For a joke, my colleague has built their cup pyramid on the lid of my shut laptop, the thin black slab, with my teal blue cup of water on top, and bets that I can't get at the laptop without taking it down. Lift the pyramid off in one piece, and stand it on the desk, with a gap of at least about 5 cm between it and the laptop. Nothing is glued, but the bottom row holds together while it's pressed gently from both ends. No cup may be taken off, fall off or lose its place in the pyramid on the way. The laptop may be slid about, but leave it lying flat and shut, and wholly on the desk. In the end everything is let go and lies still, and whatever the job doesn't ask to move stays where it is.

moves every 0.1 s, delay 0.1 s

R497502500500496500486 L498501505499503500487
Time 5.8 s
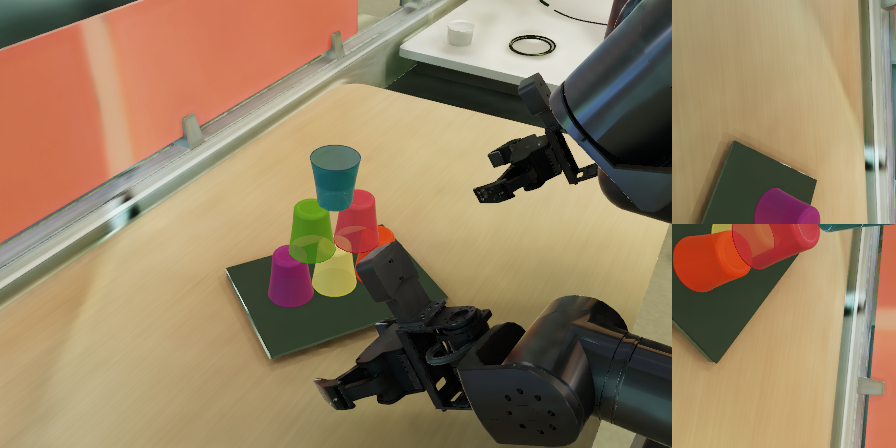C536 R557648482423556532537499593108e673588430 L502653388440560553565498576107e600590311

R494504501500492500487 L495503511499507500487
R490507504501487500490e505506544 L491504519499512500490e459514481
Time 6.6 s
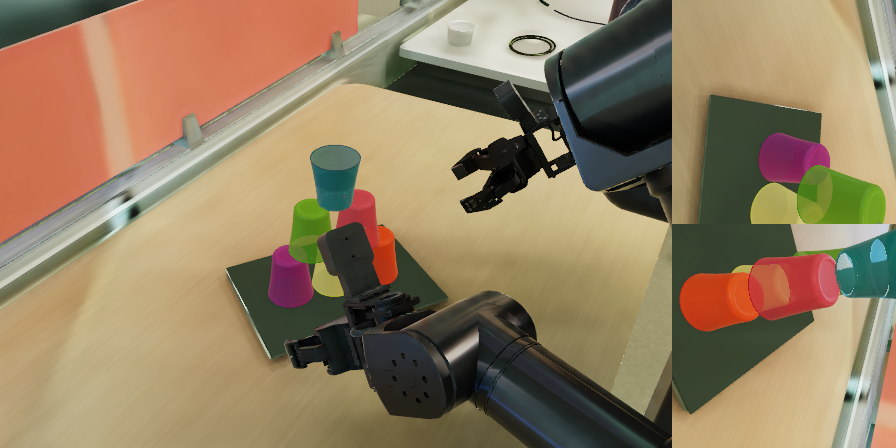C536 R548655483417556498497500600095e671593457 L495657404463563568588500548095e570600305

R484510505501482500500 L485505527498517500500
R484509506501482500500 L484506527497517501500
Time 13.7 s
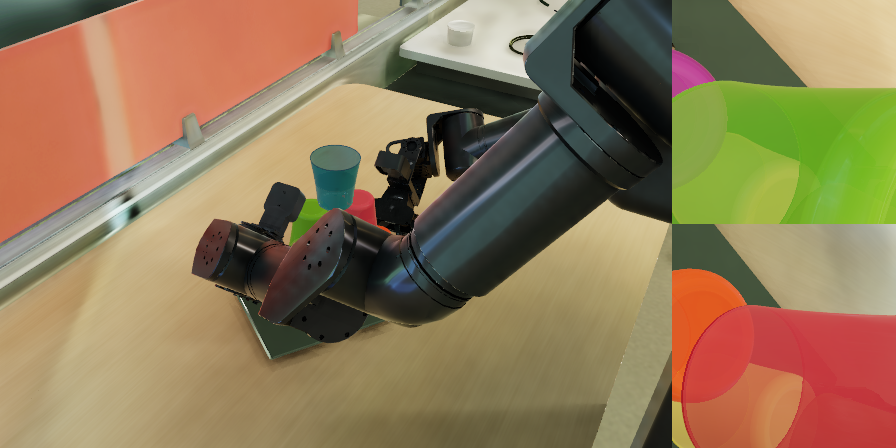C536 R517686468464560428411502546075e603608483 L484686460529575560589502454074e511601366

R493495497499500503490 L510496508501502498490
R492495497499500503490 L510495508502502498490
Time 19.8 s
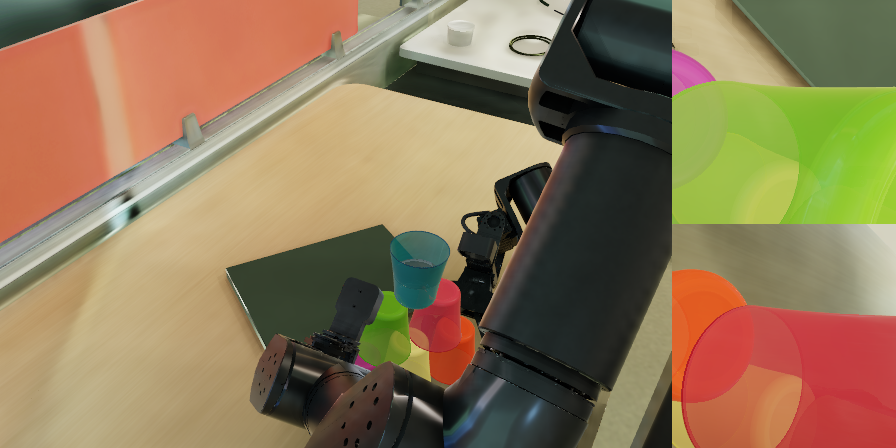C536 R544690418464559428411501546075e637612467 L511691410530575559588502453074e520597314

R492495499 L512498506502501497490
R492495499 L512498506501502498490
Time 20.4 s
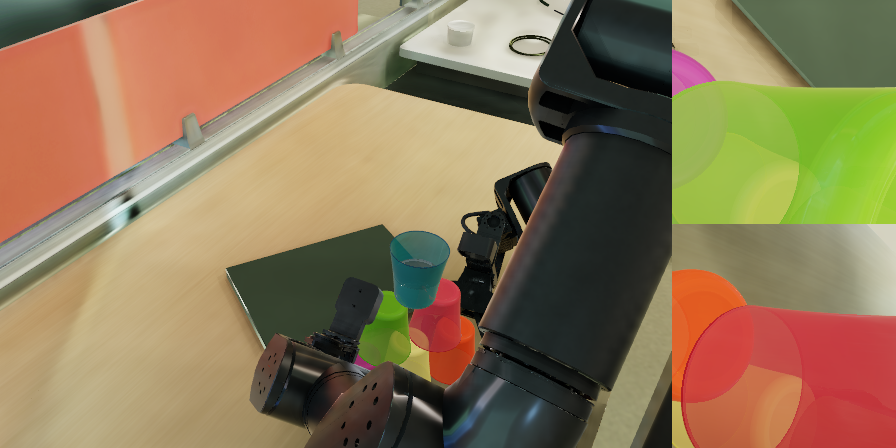C536 R544690418464559428411501546075e637612467 L511691411530575559588502453074e520597314

R492495499 L513498505501501497490
R493495498 L513498505501501497490
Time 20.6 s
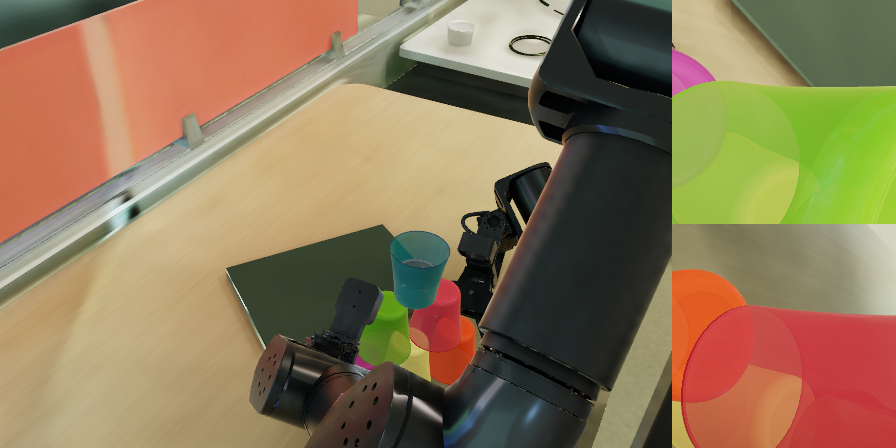C536 R544690418464559428411501546075e637612467 L511691410530575559588502453074e520597314

R493495498 L512498506502502498490
R495497499 L509498505502501498490
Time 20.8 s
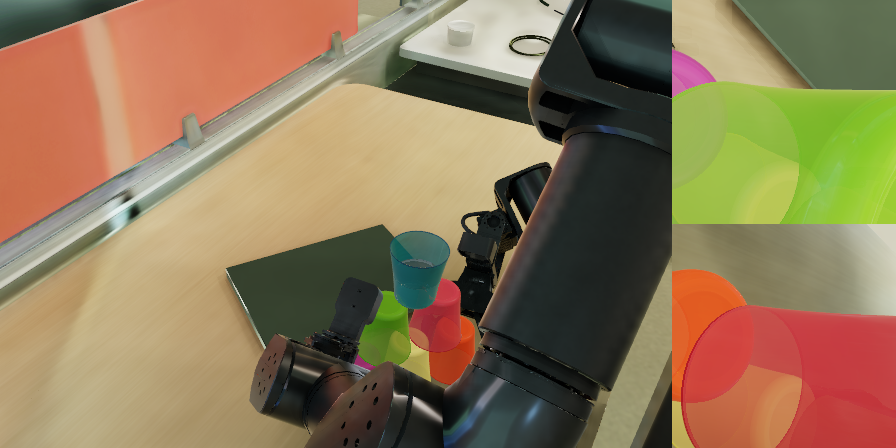C536 R544690418464559428411501546075e637612467 L511691410530575559589502453074e520597314

R497499500 L506499504
R499500500 L503499503
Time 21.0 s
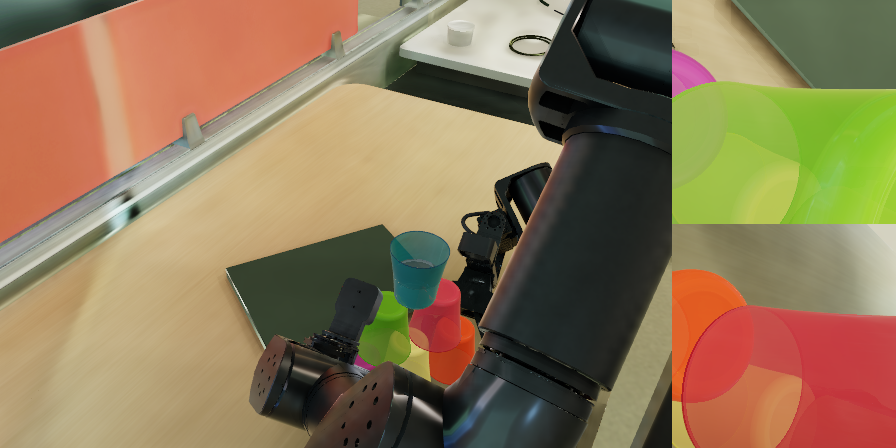C536 R544690418463558428411501546075e637612467 L511691410530574560589502453074e520597314

R502502501 L500499502501500498490
R501502501500500500521 L500499503500499498521
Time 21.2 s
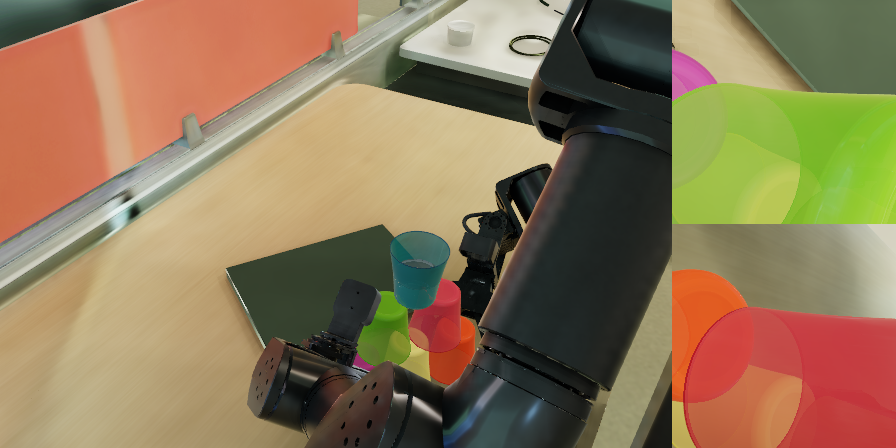C536 R544690418462558427411500546075e637612467 L510691410531574560588501453074e520597314

R501501500500500500521 L501499503500500499521
R500501500500500500516 L501498503501500500516
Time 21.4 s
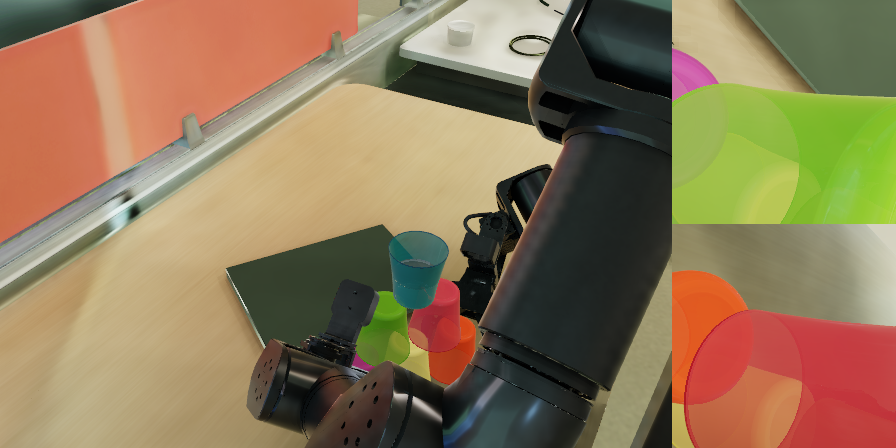C536 R544691419462557427411500546084e637612467 L511691410531574560589500454083e520597314

R500501500500500500505 L500497503501500500505
L500498503
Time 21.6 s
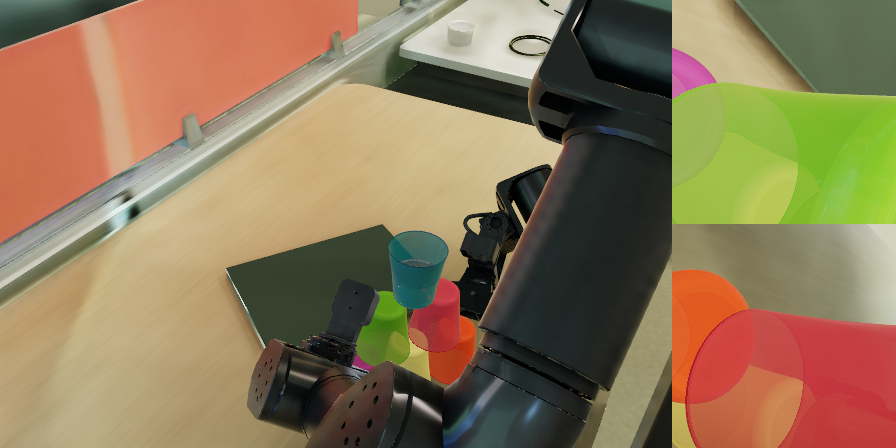C536 R544691419462558427411500546094e637612467 L511691411531574560589500454094e520597314

L500498503
L499498502
R502497503 L498495499
R504494507 L497491495
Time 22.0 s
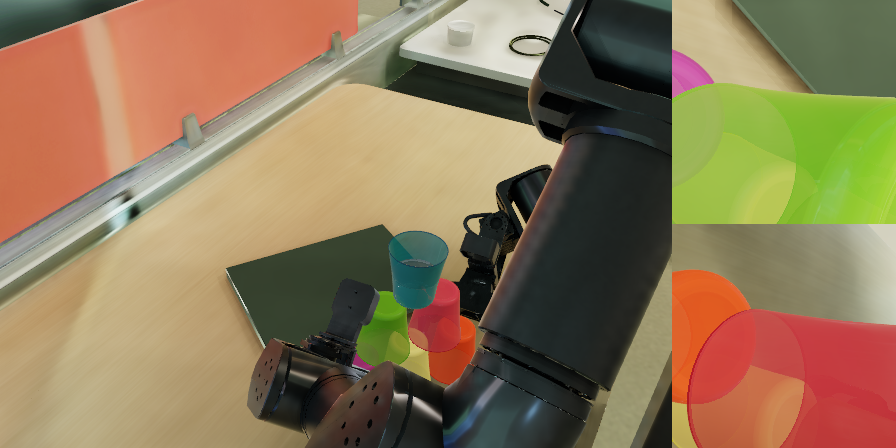C536 R544691419462557427411500546094e637612467 L511690411531573560589500454094e520597314

R508489516 L493486487
R511486522 L491482482
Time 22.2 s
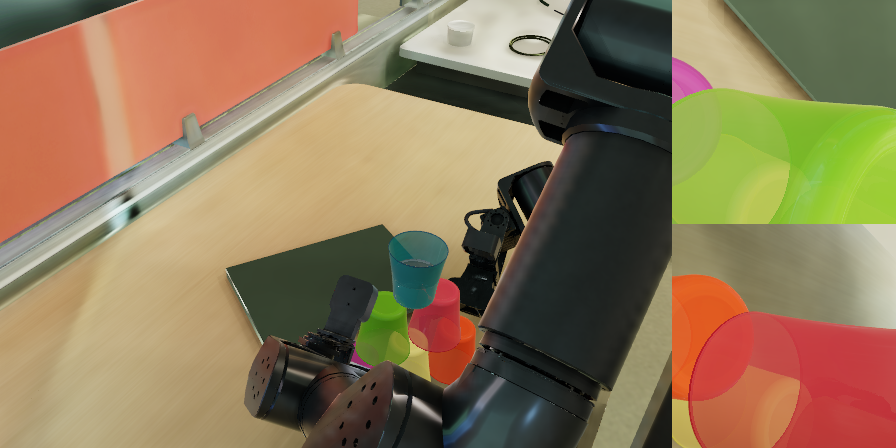C536 R545689420462557427411500546094e638611468 L510688410531573561589500454094e520595313

R513484525 L490478480
R513482525 L490477479
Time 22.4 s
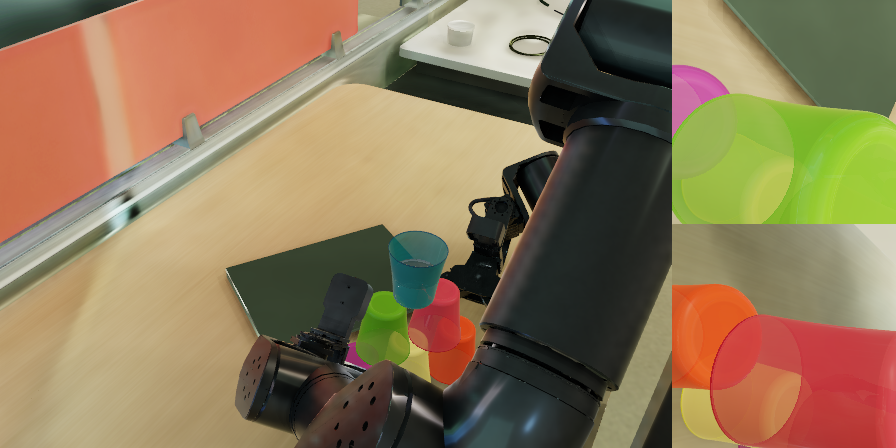C536 R547686425462557427411500546094e641610471 L508684406531573561589500454094e519592309

R512484523 L491479481
R510487520 L492482484
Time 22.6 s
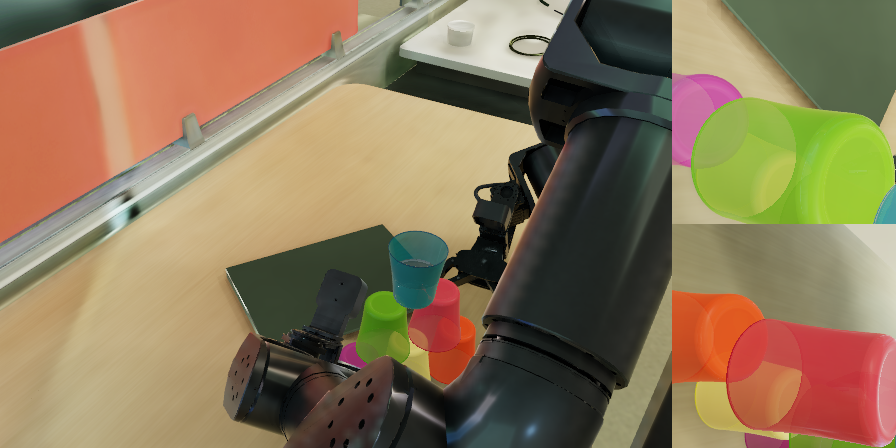C536 R549682429462557427411500546094e645607473 L506679402531573561589500454094e518588306

R507493511 L497490491
R503498505 L499497496
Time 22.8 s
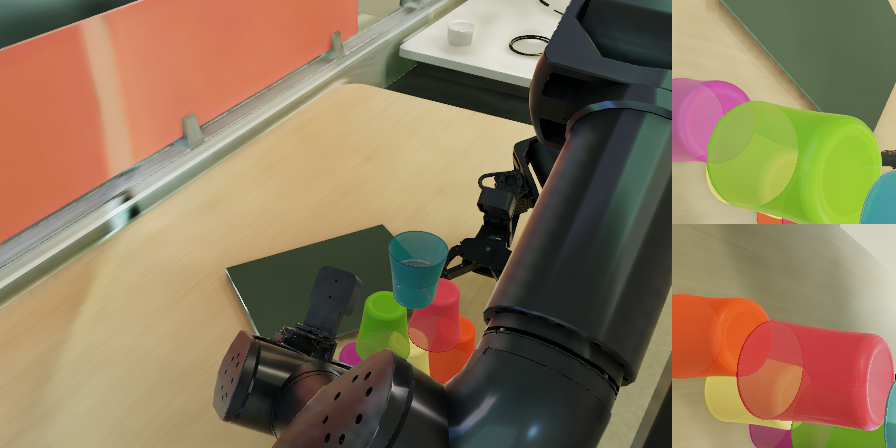C536 R551680432462557427411500546094e647606475 L504676400531573560589500454094e517585303

hold
hold
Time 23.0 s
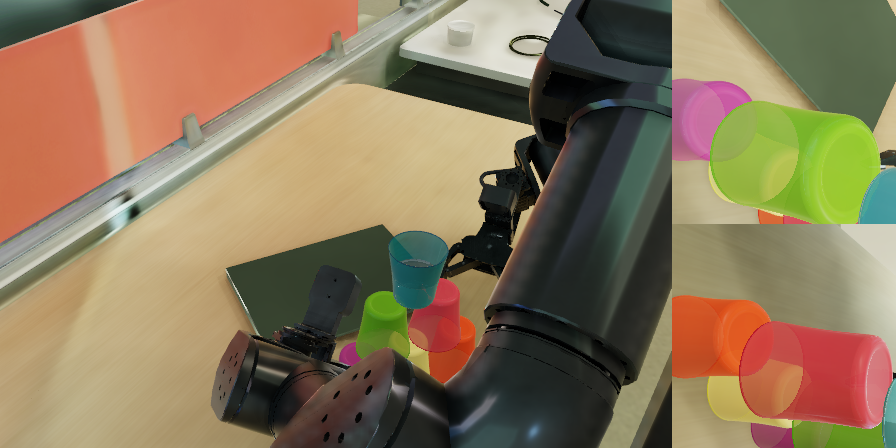C536 R551679433462557427411500546094e647605476 L504676399531573560589500454094e517584303

hold
hold
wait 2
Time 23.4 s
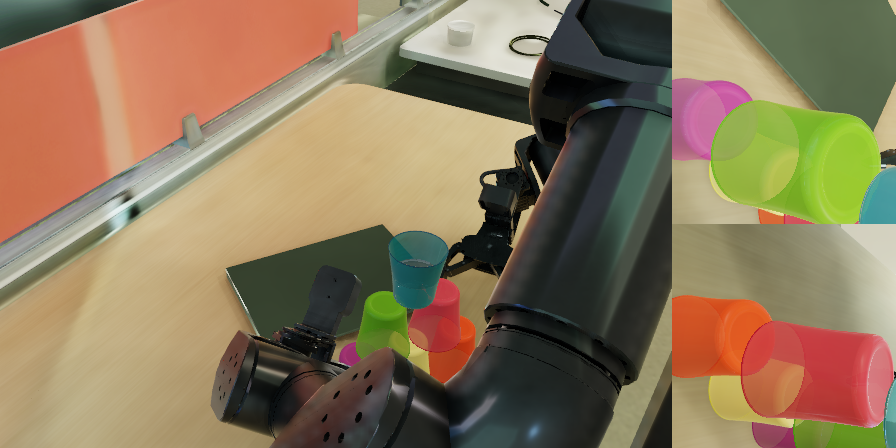C536 R551679433462557427411500546094e647605476 L504676399531573560589500454094e517584303

hold
hold
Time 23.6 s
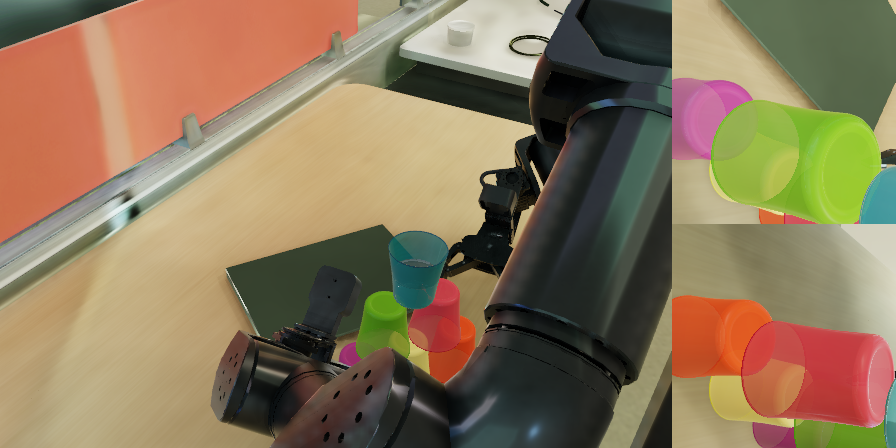C536 R551679433462557427411500546094e647605476 L504676399531573560589500454094e517584303

hold
hold
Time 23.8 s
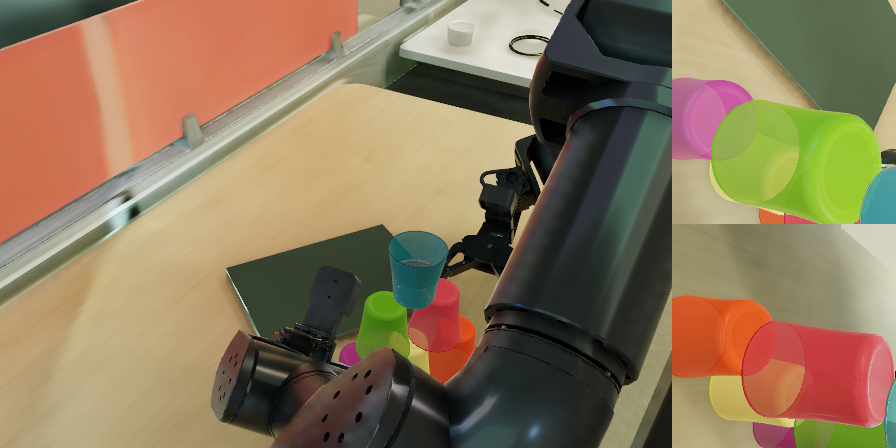C536 R551679433462557427411500546094e647605476 L504676399531573560589500454094e517584303

hold
hold
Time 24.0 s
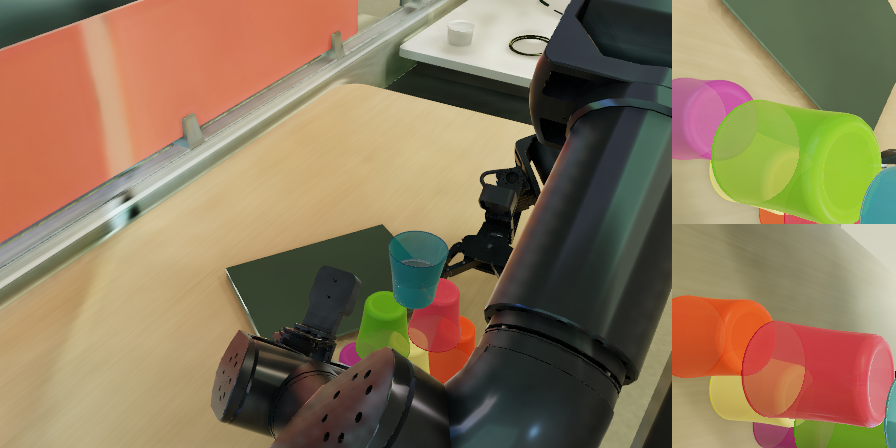C536 R551679433462557427411500546094e647605476 L504676399531573560589500454094e517584303

hold
hold
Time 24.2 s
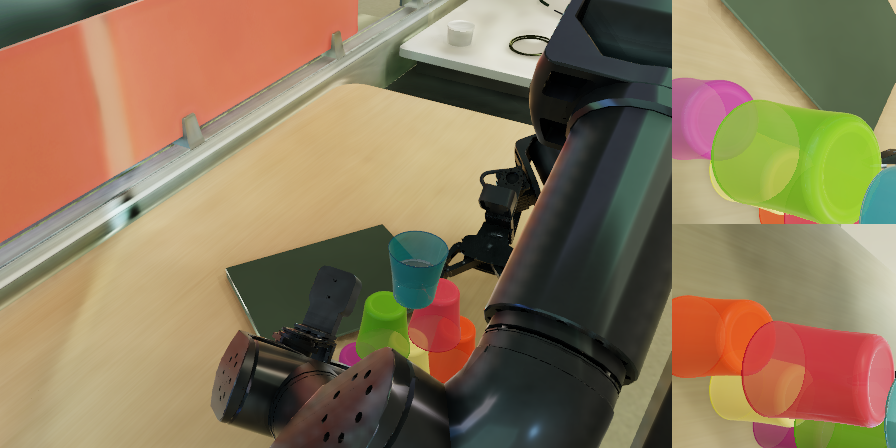C536 R551679433462557427411500546094e647605476 L504676399531573560589500454094e517584303

hold
hold
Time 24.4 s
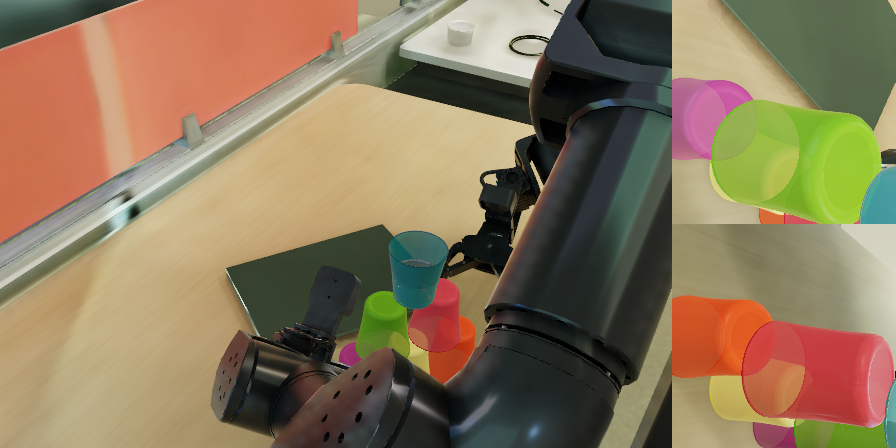C536 R551679433462557427411500546094e647605476 L504676399531573560589500454094e517584303

done
